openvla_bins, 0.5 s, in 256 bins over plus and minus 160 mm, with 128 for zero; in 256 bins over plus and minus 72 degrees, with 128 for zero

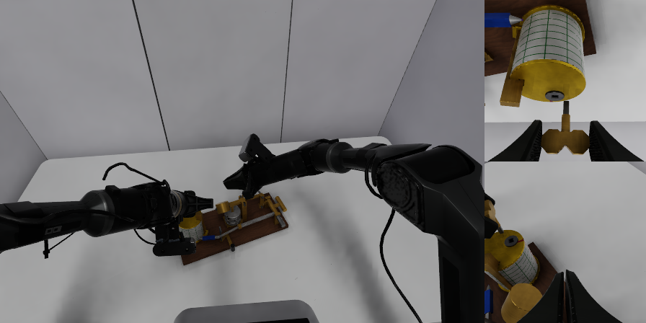R -31 53 687, -84 29 45, 25 -54 80, 0. L -143 100 638, -3 15 99, -100 3 -4, 35. Camera 635, -1 -73 -69

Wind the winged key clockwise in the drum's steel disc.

128 128 128 128 128 128 0 127 128 128 128 128 127 57
